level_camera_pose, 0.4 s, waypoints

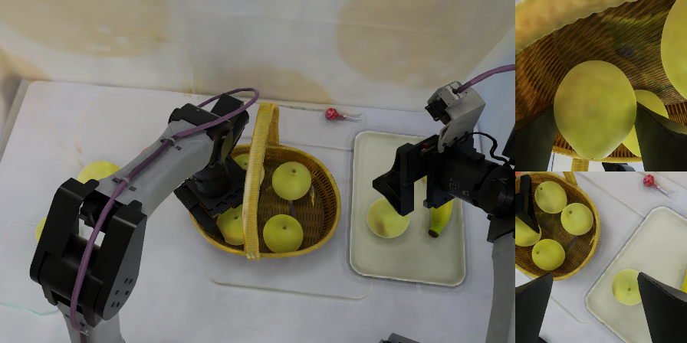R 221 619 274, -51 58 63, 84 18 51, 84. L -26 808 253, 13 98 -16, 78 0 63, 70. Camera 864, 2 92 40, 100 -2 0
R555655318449558563584518551084 L494702313513598484578500563070

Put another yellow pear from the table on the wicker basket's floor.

R556656319455561565589524540085 L493700314513598485578499562085
